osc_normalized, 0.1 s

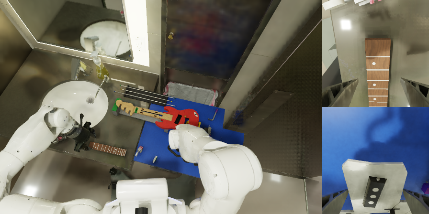R 283 -245 83, 4 -37 -93, 100 -6 7, 57. L 346 282 68, -7 -25 -97, 97 -24 -1, 54. Camera 40 -39 1083, 44 -2 -90, -2 -100 1

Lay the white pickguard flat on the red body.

[0.073, 0.025, 0.055, 0.002, -0.041, 0.105, 0.63, 0.000, 0.000, 0.000, 0.000, 0.000, 0.000, -0.24]
